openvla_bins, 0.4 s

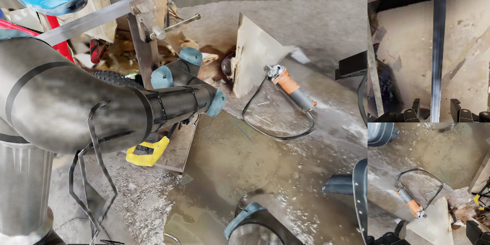R 345 -92 423, 2 3 100, -100 0 2, 88. L -38 7 899, -20 72 66, 91 39 -15, 48. Camera 850, -1 -50 -87

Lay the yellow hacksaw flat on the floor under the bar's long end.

128 128 128 128 128 128 255 128 128 129 128 129 128 1
